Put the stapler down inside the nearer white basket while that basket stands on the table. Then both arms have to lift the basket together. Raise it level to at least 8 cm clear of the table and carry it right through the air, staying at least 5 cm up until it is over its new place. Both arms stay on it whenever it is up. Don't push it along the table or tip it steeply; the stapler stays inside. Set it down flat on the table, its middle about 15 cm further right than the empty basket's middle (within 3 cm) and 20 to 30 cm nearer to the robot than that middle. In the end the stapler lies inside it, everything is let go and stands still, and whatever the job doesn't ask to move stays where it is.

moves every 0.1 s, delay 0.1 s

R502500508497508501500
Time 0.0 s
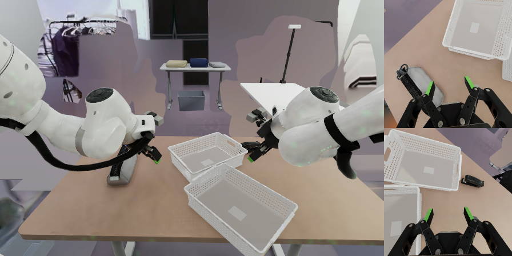C526 R562610409480584550576481562088e614503287 L459614408519587545584510446088e411502287

R504500516495516503500
R503499521494518503495
R503500519495517503495
R504501518494517502494
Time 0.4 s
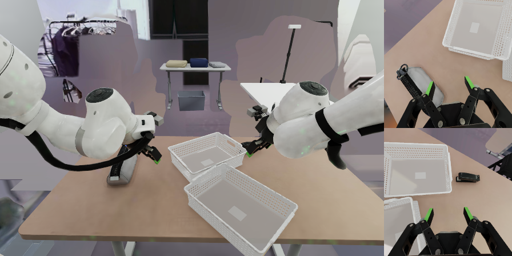C526 R564610415486587548589489545084e610503291 L459614408519587545584510446088e411502287

R504501519494518502500
R502501520494518503500
R503500519495517503500
R504501518494517503495
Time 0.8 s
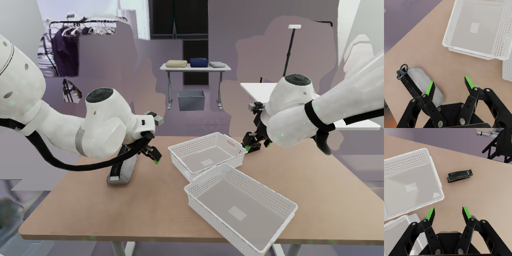C526 R566611423495591542599498517080e608504300 L459614408519587545584510446088e411502287

R503501519494518502495
R502502519494518502493
R503502519495518503500
R504503519494517503495
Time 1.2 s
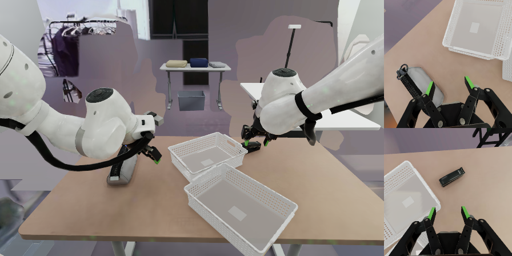C526 R567612430501594535600502493074e608505308 L459614408519587545584510446088e411502287

R504503519494517503500
R503503519494518503500
R504502519495518502500
R503503518494517502500
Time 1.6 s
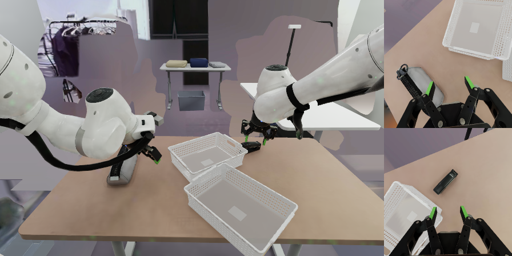C526 R569613438504596526594506466070e608508318 L459614408519587545584510446088e411502287

R502503519494517503500
R503504519494518504493
R503503518494518503493
R502504517494517503494
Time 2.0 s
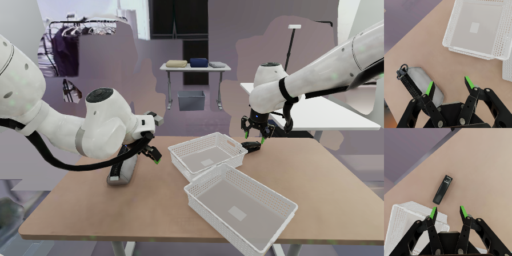C526 R571615445505599516581506441065e608513328 L459614408519587545584510446088e411502287

R501504518494517503500
R501502511496510502500
R501502510497508501500
R500502509497511502500
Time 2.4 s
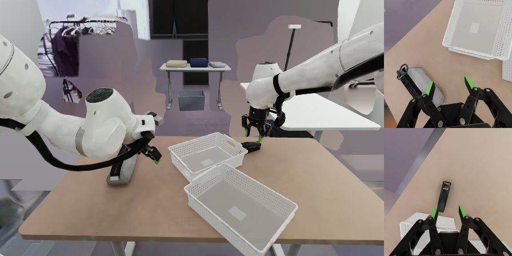C526 R572617451504600508567504426062e607518337 L459614408519587545584510446088e411502287

R502503512496511502500
R500502508498506501500
R499500504498504501500
R500500503498506501500
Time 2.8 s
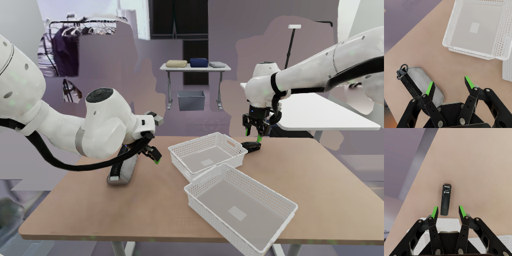C526 R573618455502600504557502418062e607522341 L459614408519587545584510446088e411502287

R502502507498507501500
R501503508498507501500
R499502507498507502500
R500500505498504501500
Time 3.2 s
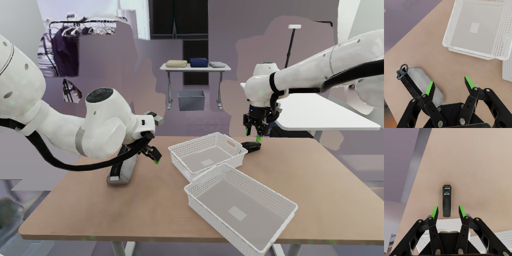C526 R574619457501600501548501412062e607524344 L459614408519587545584510446088e411502287

R500499502
hold
hold
hold
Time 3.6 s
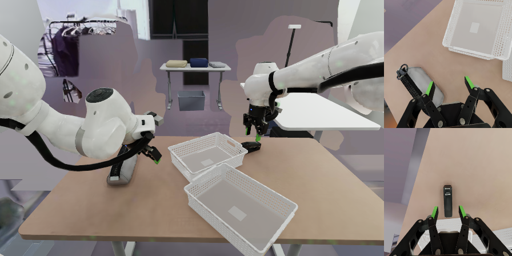C526 R573619458500600500546500411062e607525345 L459614408519587545584510446088e411502287

hold
R500512500
R499525500
R498533502
R499529502
R500518501
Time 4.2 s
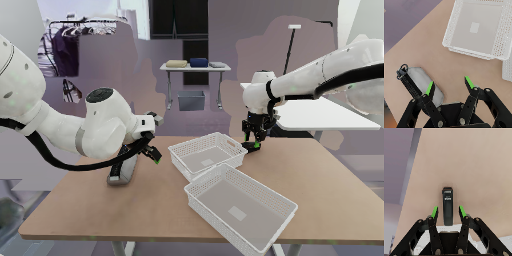C526 R573629458500600499546499411062e606527348 L459614408519587545584510446088e411502287

R500513500
R499507501501499500460
R499503501501499500460
R500500501500500500460
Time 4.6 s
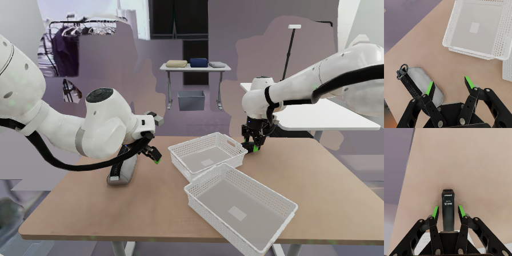C526 R573634458500600500547500412054e606529349 L459614408519587545584510446088e411502287

R500500500500500500460
R500500500500500500462
R500501500500500500469
R500487500500500500469
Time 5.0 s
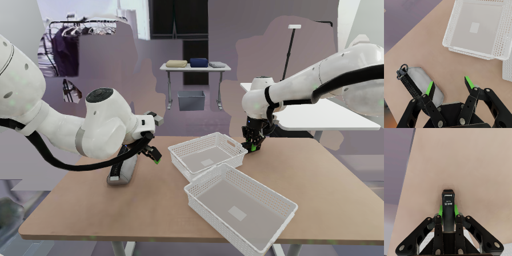C526 R573634458500600500547500412031e606528348 L459614408519587545584510446088e411502287

R500474500500500500469
R500457499
R499451498
R499455499
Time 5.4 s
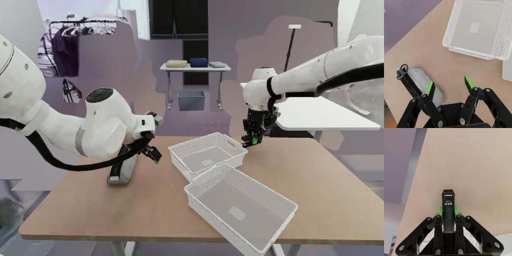C526 R573621458500600500547500412031e606526346 L459614408519587545584510446088e411502287

R500460500
R500480500
R500495500
R500503500
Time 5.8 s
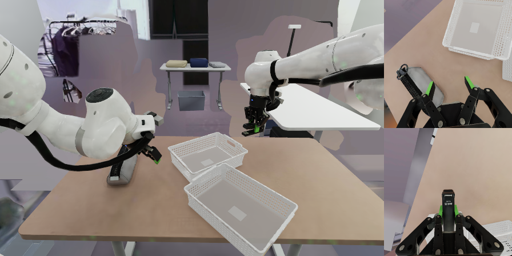C526 R573608458500600500547500412031e606524343 L459614408519587545584510446088e411502287

hold
R500497500
hold
hold
